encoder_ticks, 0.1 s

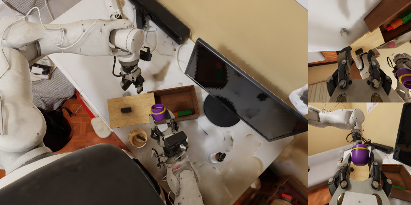R joints -58 -65 19 -88 -51 -20 -25, 329 142 217, 26 93 26, 95 -21 -21, 54. L joints 34 -25 -24 -94 -19 40 -73, 329 300 123, -20 -34 -92, 40 -88 24, 44. Camera 200 -2 1041, 17 22 -96, 79 -61 0
1389,1313,2269,1049,1472,1820,1760,54,2431,1769,1780,982,1832,2506,1213,44

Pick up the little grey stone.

1389,1313,2269,1049,1472,1820,1760,13,2427,1756,1794,1004,1848,2519,1206,42
